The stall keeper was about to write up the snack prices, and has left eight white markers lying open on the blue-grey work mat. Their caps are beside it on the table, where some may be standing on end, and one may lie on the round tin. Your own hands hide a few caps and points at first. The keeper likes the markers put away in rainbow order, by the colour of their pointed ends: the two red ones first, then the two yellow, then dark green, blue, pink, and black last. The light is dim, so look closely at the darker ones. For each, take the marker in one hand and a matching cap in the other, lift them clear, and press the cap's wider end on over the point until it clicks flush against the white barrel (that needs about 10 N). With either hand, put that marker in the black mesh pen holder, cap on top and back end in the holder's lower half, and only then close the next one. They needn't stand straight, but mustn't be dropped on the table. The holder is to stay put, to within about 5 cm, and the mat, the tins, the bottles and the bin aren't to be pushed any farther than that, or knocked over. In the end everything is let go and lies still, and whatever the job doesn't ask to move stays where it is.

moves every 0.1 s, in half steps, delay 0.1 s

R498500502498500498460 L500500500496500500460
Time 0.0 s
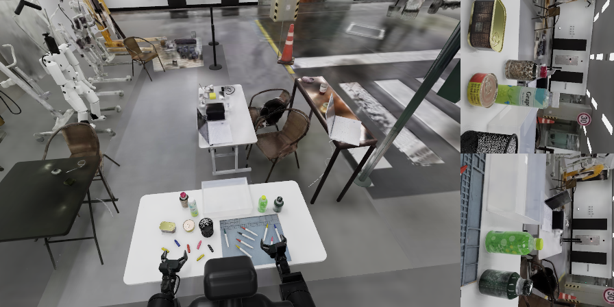C545 R553806386481521596598497520107e573774249 L416820374503507600600492497107e438778247

R496500504494498495460 L502500500494500499460
R482498514483494486460e549494527 L506500503478500498460e461486468
R473496525474492477460e561496549 L512504503462498494460e442480458
R456488535465484468460 L522494502452502493462
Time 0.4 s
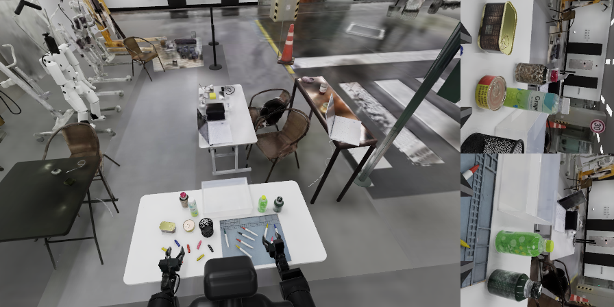C545 R552808387482533593597492522060e576774253 L416822374502520598599489501059e435777245

R449488541457480465472 L526496505443500492475
R448484549458476463488 L521488508440496494490e446504538
R446490552457474465500 L517484514438494493500e451516585
R446504554457470467500 L520486518438496493500
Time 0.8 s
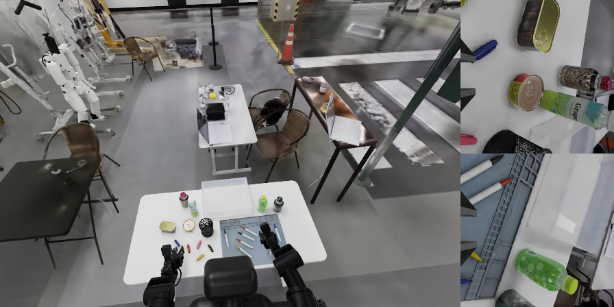C545 R543811393483566573589479540027e583774278 L420825373502559581598483510028e426776248

R450522551455468469500 L516486524436492493500e524530672
R459534548453468471500 L517488528436490493500e533514697
R463538546453466473500 L518486536440490496500e491486690
R480540536454466475500 L516490534440488496500e479464671
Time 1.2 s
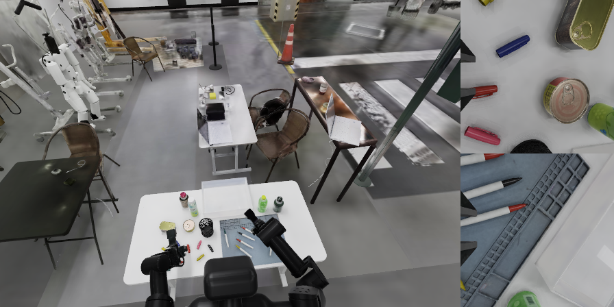C545 R532818400484590540572483567027e580763314 L424827374502589546597487522028e426779274

R493538527456466477500 L510506515428486498500e396432646
R504530519466474480500 L511504511428488498500e343400632
R512518515477482485500 L492510495425486504500e348384626
R511510509489490493500 L462520476434486513500e383402594
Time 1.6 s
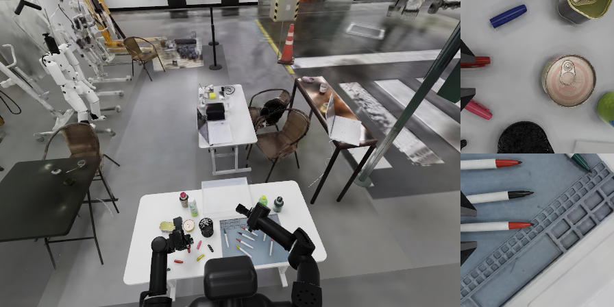C545 R528826403490599508554499584027e571746336 L433825380507597524595486528028e416773294

R511504507497498494500 L445520472454488517500e425428560
R504500502 L458506495487496513500
L496498504
hold
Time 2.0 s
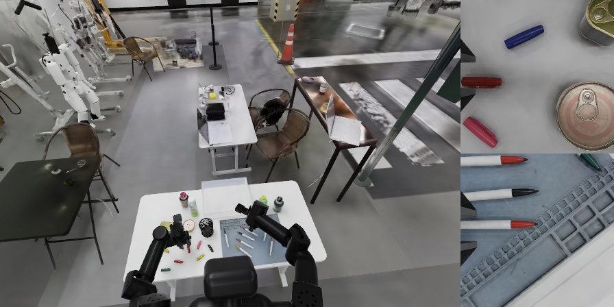C545 R529827404492600504552500586027e568743338 L427828377500600500594500535028e403761304

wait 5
R498504498 L502502500
R496508498 L502504500
R493524493 L508516503
R489538491500498500500 L513524505e489486511
R489548493 L516532504e489484513
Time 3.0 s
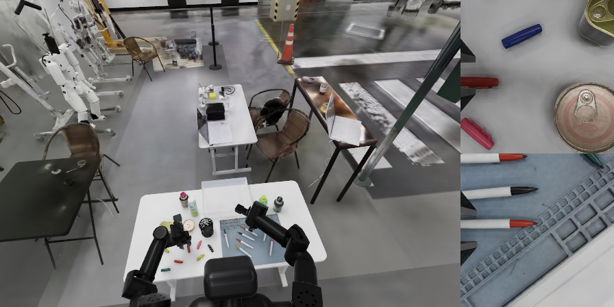C545 R529831404493600505551500586027e566744338 L430831378502600500593498536028e403761305

R492550499 L500538502
R496538498 L502538500
R498526496 L504534500
R498512500 L504522500
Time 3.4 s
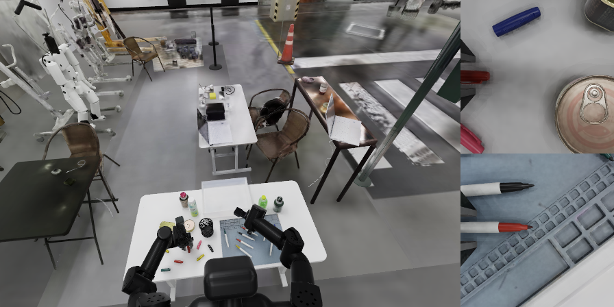C545 R528838404493600504551500586027e562746337 L429837378500600500593500536028e403759307

R498506498 L504512500
L504506500e494494503
L504502500e494494501
hold
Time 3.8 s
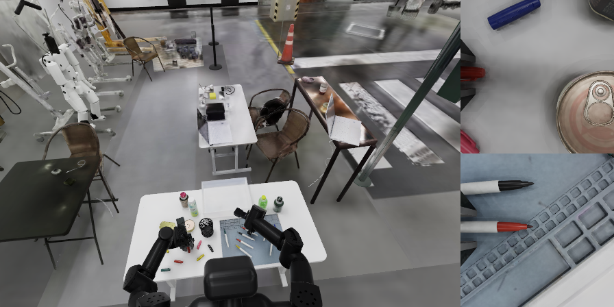C545 R528839404493600504551500586027e562747337 L430840378501600500593499536028e404759308

hold
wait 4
R500502500 L500502500
R500504500 L500504500
R500504500 L502504498
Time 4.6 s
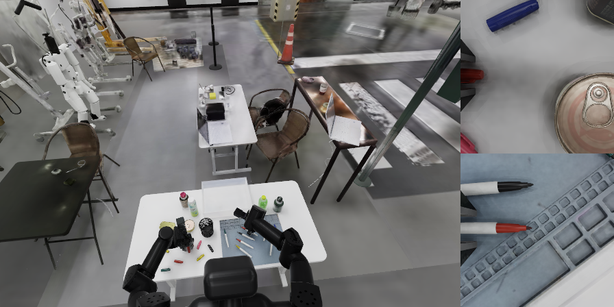C545 R527839404493600504551500586027e562747337 L429840378500600500594500535028e403759308

R500504500
R500504498500500500473 L502502498500502500473
R500504498500500500473 L502502498500502500473
R502500498500500500484 L500502498500500500485
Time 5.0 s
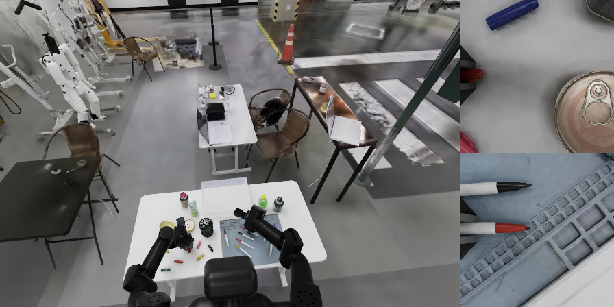C545 R527839404493600505551500586013e562747337 L430840378500600500594500535014e403759308

R502500496500500500489 L498504498500500500489
R502500496500500500489 L498504498500500500489
R502500498500500500489 L498502498500500500489
hold
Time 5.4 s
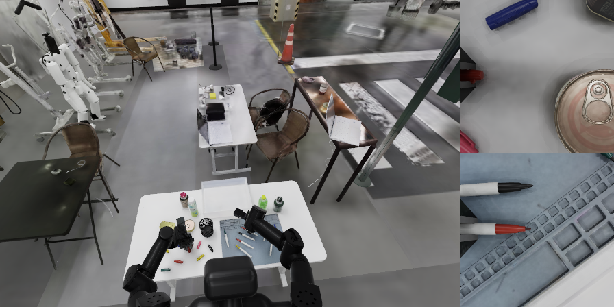C545 R527839404493600505550499586011e562747337 L430840378500600500594500535012e403759308

hold
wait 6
R500490500 L500492498
R500480500 L500482498
R496454504 L500454502
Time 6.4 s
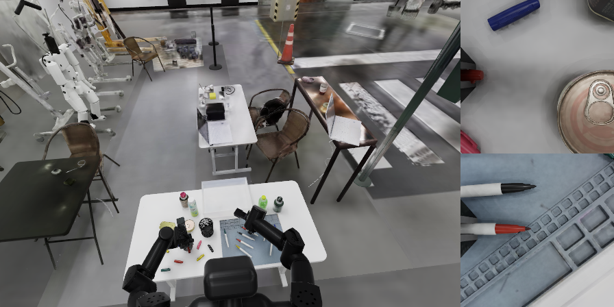C545 R528838403493600504551500586011e564747337 L430839378500600500594500534012e403759308

R495434506502500504490 L498434504
R493432509507506513490 L499426506507506491490
R495440508510510519490 L501426506512512481490e445464486
R487438493513516532490 L513406507519518474490e435454483
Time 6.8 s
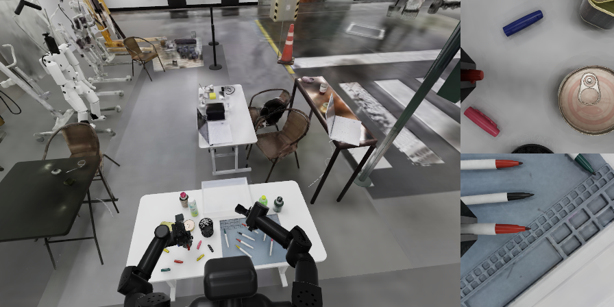C545 R527827403488599507554500584011e571746336 L431827378506600502595494532012e398756306

R478430482514522542490 L525386511525526473490
R464424462513524548490 L561376515530528469490
R453422447513524550490 L584372519532526467490
R447424436513522552490e521576400 L605374517534526465490
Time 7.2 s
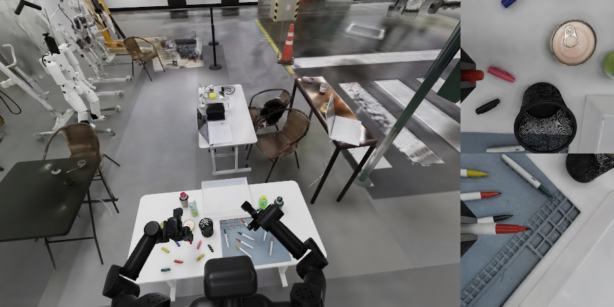C545 R522812398463591520565510576011e582755323 L441804380529594516594469511012e390750303

R447428432511522551490e503574394 L611376518534526467490
R451446432507520551490 L617396517536524468490
R449464430505520551490 L617412519538524468490
R449484428502518553490 L617448515539522470490e544542501
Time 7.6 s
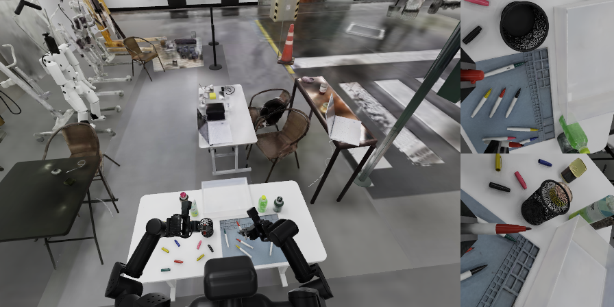C545 R510799384436570533568530567011e582769301 L464782383554578530584448484012e393752304

R449496428502516553490 L617472515539520470490
R457506433499514546490 L616486509537518470490
R459506435497510542490e494506393 L614490508537516472490
R472502457499506528490e505498432 L590494504531512477490
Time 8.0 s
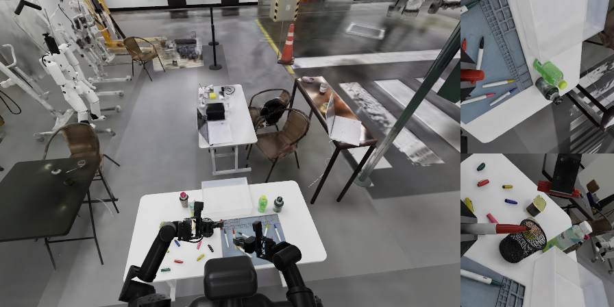C545 R500796372420543542560552561011e578777276 L487777388573554542569442456012e402762303

R485508472498502514490 L569496497522510484490
R493502489499500508490 L536500498511504491490
R496504496 L519498496504502496490
L506498499
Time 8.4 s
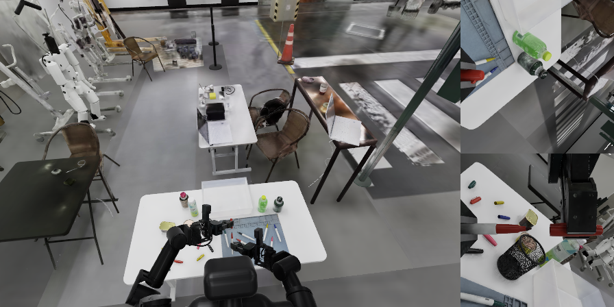C545 R497797367416535543555558560011e578777268 L498777388579541545561442445012e408767299

L504496498
L502496498
L502496498
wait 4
L498500500
L497508492
L496516483
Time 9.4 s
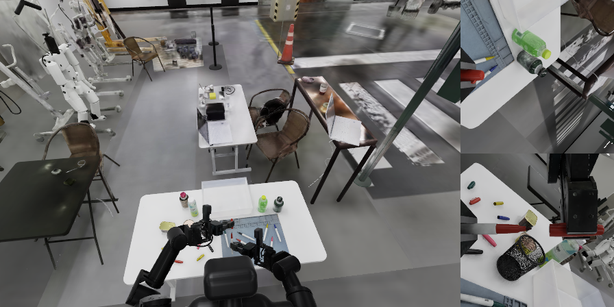C545 R497797367416534543555559560011e578777268 L499777387580540544560442444012e408767298

L495530473
L498538466
L500542460
L502540460
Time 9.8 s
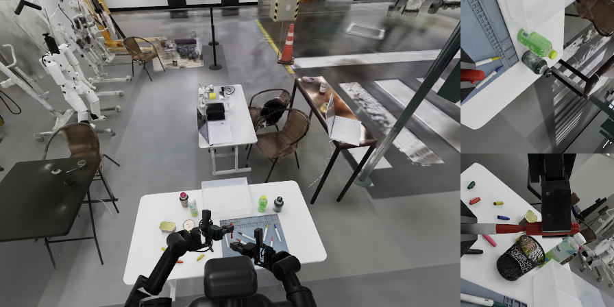C545 R497797367416534543555559560011e578777268 L498781383580540545560443444012e406769293

L503542458496504502490
L503542458494504501490
R500496502 L503540458494504503490
R503492506 L507546452493506505490
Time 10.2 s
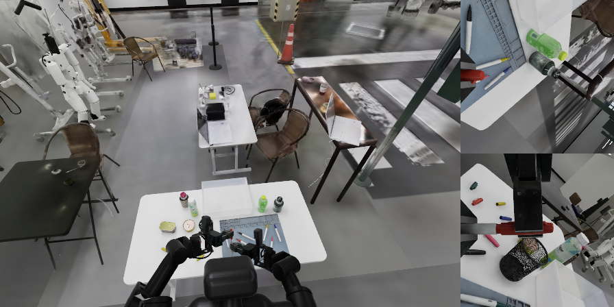C545 R497798365416535541554559560011e578777268 L497787377579540545561443445012e404769287

R503490510 L507540458494508503490
R505486513504504500490 L508540459492508503490
R506482517506504501490 L510536463491506505490
R506480519508504501490 L510532467491506505490
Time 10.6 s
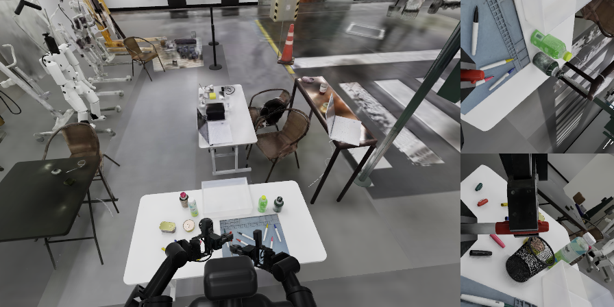C545 R496800364416537540554560559011e578776267 L497789376579540546561443445012e403770285

R506478521508504503490 L509530469492508503490
R506478521508504503490 L509530469492508503490
R506478523508504503490 L509530469492508503490
R506476523508504503490 L509530469492508503490
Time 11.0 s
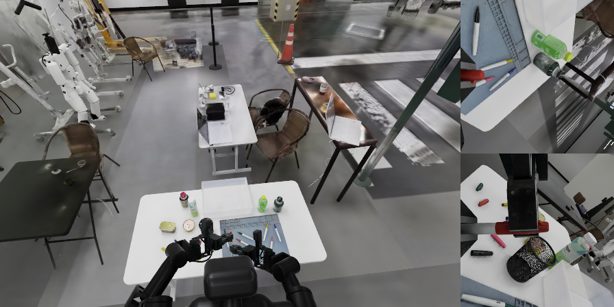C545 R496800364416537540554560559011e578776267 L497789375579540546561443445012e403770285

R506476523508504501490 L509530469492506503490
R506476523508506501490 L509528469492506503490
R506476523508504501490 L509528469492508503490
R506476523508504503490 L511528469492508503490
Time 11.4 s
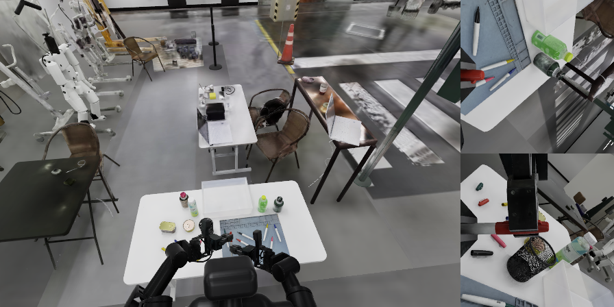C545 R496800364416537540554560559011e578776267 L497789375579541546561443445012e403770284

R506476523508504503490 L511528469492508503490
R508476523508504503490 L510520479494506503490
R508476523508504503490 L509510487494506501490
R506476523508504501515 L510492503496504500490
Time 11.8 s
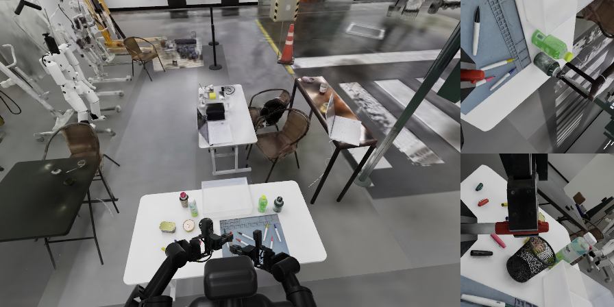C545 R496800364416536540554560559011e578776267 L497789376580541545561443445012e404769286

R506478521506504501515 L508478519498502500490
R511480511506504501512 L502480520502500500490
R515492496e523492496 L491484523506498501490
R532490483e536484486 L468488533515498506490
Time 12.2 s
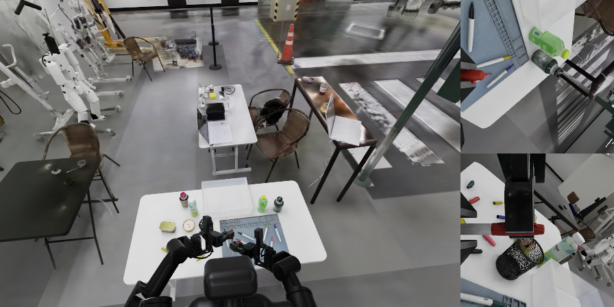C545 R498796367417534543555558560024e579776267 L498786378580541544560442444012e404769289

R545486475 L446484551525496511490
R538488480 L422482570534496518490
R524494486 L409480583540496520490
R511498493 L402488588542494525490
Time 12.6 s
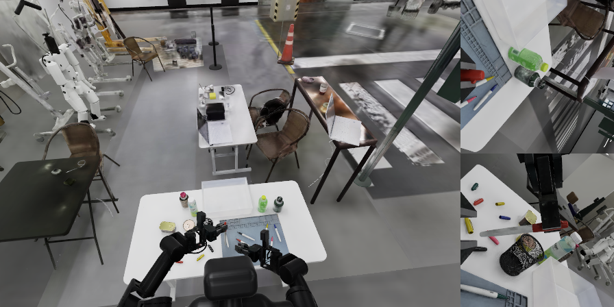C545 R505793363417534544555558560025e585773264 L487783389576537554565460436012e399765290

R504500496 L402494588542494525490
L415500577536494524490
L424504566530494521490
L453514541519496514490
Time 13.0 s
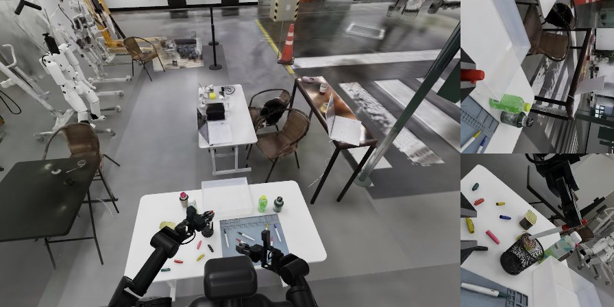C545 R505793363417534544555558560025e585773263 L468781406568531567572491431012e394761292

L469524523507496509490e510508501
L489548509e519518496
L496566504
L500588496
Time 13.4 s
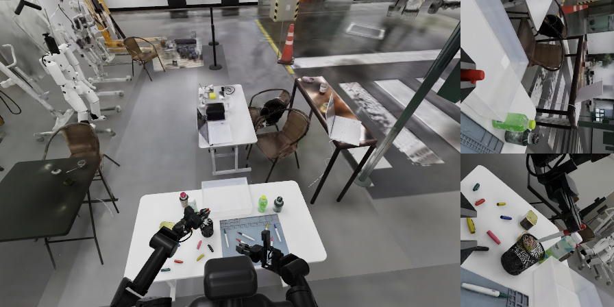C545 R506793363417534544555558560025e585773263 L463787411565530570574500432012e396762292

L501594494
L501588494
L500576496
L500550498
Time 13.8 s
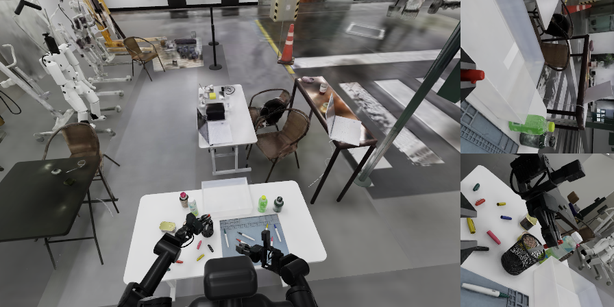C545 R506793363417534544555558560025e585773263 L463803411565530570574500432012e401766292

L500530498
L500512500
L500504500
hold
